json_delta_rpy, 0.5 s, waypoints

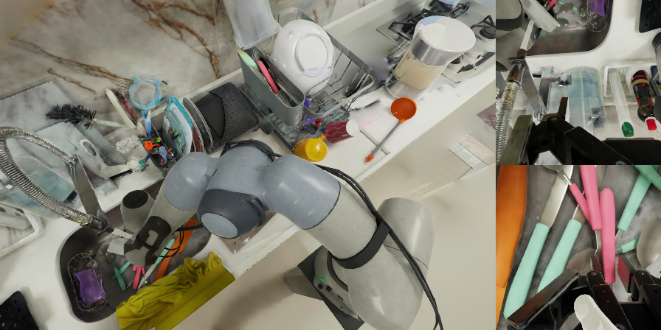R 472 220 41, -7 37 -93, 72 66 21, 25. L 346 352 594, 48 2 -88, 2 100 3, 88. Camera 131 -47 1014, 36 -26 -90, -58 -81 0

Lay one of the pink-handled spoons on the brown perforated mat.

{"right": {"position": {"x": 3.8, "y": 3.9, "z": -11.0}, "rotation": {"roll": -0.7, "pitch": -1.6, "yaw": -0.1}, "grip": 0.28}}
